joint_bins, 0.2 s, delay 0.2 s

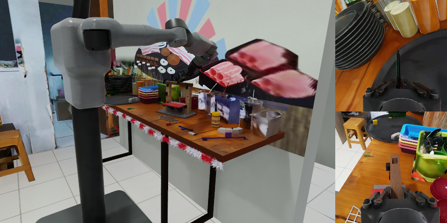R joints 32 78 -84 32 66 3 -81, 630 51 213, -18 68 -71, 96 26 0, 26. L joints 128 6 -63 -69 -83 15 -10, 473 803 83, 59 49 -64, 25 -87 -42, 9. Camera -308 -1114 399, 57 78 -25, 81 -58 1

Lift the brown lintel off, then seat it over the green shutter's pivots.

130 126 128 131 128 126 128 35 107 102 119 110 159 151 147 0
